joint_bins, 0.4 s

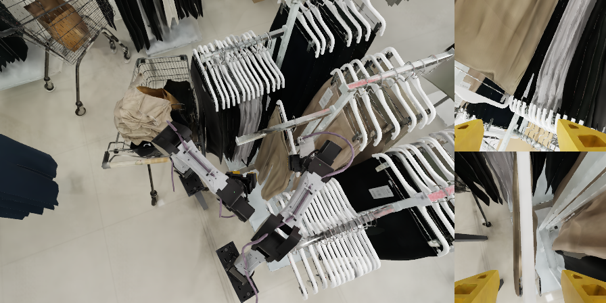R joints 23 115 104 -55 -21 -41, 413 15 1209, 20 48 -85, 93 -36 2, 46. L joints -70 87 60 -71 -49 49, 198 64 1192, 67 35 -65, -70 60 -39, 53. Camera 11 -132 2122, 17 32 -93, 88 -48 0

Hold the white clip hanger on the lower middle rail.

133 147 137 129 128 129 92 118 180 124 134 105 124 148
